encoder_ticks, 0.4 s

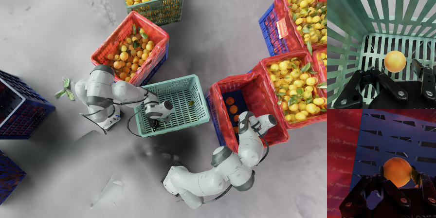R joints -11 34 -1 -103 2 122 11, 575 -495 43, -24 8 -97, 38 92 -2, 57. L joints -27 13 -27 -146 -16 135 -11, 159 59 30, -44 11 -89, 46 88 -11, 70. Camera 127 -99 1350, 13 12 -98, 66 -75 0
1926,2430,2041,871,2075,3440,2168,57,1737,2191,1744,391,1863,3582,1920,70

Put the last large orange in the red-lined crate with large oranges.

1926,2437,2042,864,2077,3455,2167,18,1732,2204,1745,386,1865,3601,1917,71
